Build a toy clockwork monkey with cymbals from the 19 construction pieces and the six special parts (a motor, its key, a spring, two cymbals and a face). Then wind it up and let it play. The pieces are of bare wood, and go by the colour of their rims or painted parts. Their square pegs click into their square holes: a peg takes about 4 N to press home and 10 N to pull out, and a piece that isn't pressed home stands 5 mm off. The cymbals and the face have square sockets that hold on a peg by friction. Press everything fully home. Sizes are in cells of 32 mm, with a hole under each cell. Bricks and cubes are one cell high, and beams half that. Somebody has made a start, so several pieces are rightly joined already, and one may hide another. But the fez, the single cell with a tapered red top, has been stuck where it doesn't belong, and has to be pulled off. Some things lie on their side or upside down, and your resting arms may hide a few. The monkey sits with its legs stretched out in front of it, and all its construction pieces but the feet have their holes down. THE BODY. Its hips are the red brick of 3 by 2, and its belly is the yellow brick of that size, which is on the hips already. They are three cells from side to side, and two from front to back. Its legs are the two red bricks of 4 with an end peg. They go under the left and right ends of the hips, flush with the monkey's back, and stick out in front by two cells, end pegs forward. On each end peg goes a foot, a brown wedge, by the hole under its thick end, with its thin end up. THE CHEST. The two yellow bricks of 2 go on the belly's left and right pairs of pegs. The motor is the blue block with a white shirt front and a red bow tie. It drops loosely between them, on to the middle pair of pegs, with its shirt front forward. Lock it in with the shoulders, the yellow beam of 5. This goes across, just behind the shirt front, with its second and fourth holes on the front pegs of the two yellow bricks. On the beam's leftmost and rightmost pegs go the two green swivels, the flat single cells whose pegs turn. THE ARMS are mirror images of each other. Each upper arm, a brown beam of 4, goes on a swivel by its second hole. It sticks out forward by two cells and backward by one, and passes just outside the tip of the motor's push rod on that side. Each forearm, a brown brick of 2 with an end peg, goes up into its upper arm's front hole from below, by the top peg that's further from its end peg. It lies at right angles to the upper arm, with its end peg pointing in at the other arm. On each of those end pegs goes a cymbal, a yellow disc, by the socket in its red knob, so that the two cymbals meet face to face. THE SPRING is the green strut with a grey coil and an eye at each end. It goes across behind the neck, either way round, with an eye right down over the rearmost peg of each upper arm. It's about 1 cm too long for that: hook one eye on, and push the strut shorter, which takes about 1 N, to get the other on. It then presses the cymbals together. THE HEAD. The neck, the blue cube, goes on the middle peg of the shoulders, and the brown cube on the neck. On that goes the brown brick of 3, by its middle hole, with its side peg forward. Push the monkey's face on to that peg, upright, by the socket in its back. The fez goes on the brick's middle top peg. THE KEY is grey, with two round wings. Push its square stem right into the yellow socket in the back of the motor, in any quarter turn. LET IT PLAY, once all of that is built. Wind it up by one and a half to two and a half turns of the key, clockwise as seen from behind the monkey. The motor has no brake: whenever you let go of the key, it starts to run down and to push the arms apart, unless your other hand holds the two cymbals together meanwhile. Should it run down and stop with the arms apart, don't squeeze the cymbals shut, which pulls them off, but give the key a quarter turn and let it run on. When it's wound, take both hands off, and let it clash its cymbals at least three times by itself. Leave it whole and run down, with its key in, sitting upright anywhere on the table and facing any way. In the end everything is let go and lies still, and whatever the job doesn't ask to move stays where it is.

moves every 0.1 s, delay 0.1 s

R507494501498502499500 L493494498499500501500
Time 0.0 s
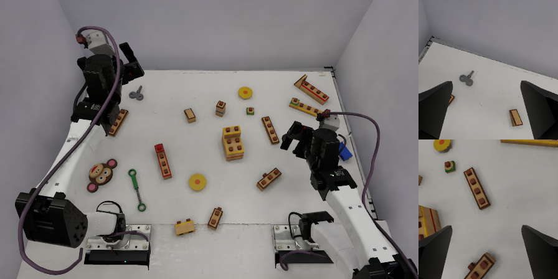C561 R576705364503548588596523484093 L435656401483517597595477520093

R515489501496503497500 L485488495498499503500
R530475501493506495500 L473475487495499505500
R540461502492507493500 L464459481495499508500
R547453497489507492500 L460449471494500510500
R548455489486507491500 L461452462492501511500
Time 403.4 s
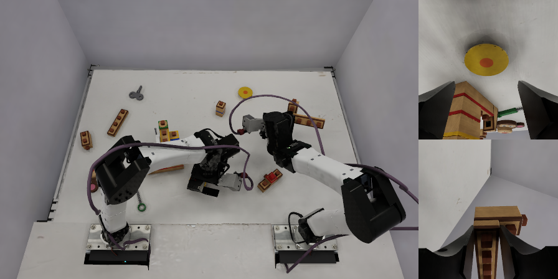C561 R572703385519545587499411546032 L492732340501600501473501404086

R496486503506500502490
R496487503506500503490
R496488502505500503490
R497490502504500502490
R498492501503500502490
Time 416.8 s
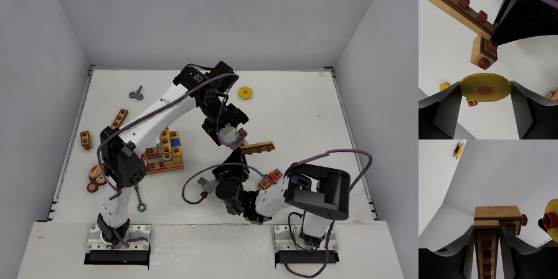C561 R528711356492519598450414512031 L519690363552584484425536444064

L510514505505500502490
L508510506505499501490
L507508506505499501490
L505508506504499502490
L505506505504499502490
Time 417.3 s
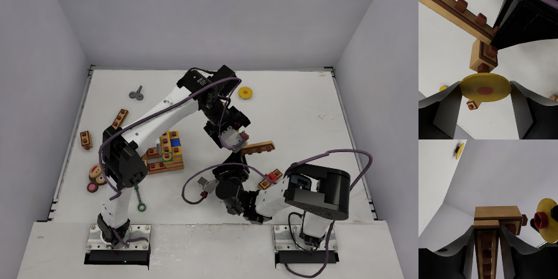C561 R528711356492519598450414512031 L520692363552584484424536445064

L504505505504499501490
L504505505504499501490
L504505504504499501490
L502503503503499501490
L501501502
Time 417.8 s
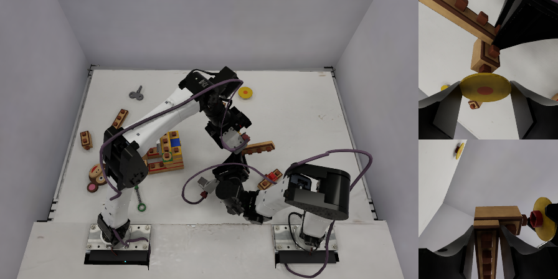C561 R528711356492519598450414512031 L521694364551585487424537447064

hold
hold
hold
hold
hold
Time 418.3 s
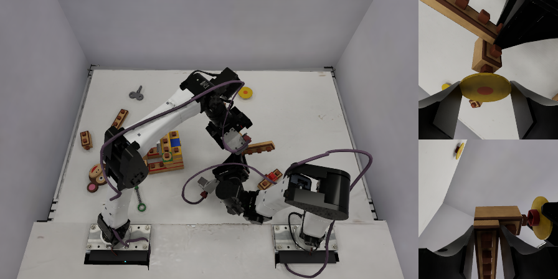C561 R528711356492519598450414512031 L521694364551585488424537446064

hold
L500500499
L501501498
L502502498
L503501498500499500490
L504500498
L504500497
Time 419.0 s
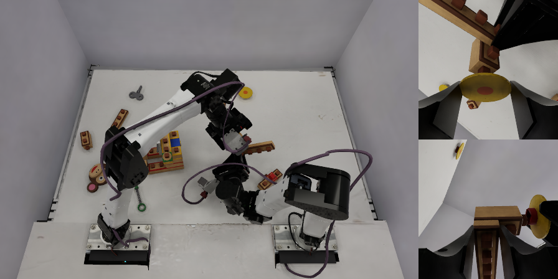C561 R528711356492519598450414512031 L521695364550586488425536445064

L504501498
L504501498
L504501499
L504502498
L504502498
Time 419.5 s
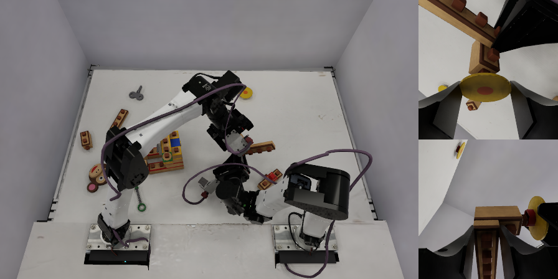C561 R529712356492519598449415513031 L522696364550586488425536445064

R498498500 L504503498
R498497500 L504501498
R498496500 L504501498
R497495500 L504500498
R497495500 L503500498
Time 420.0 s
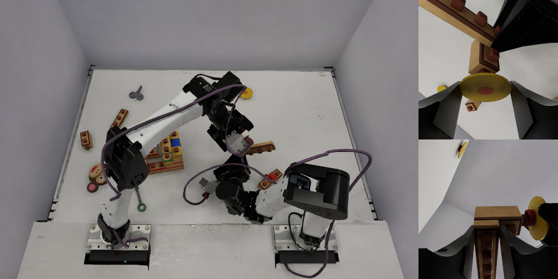C561 R529712356493520598448416513031 L522697364550586488425536444064

R497496500 L503500498
R498496500 L504500498
R498496500 L503500498
R498496500 L503500498
R497496500 L502500498
R497496500 L502500498
R497496501 L501501498
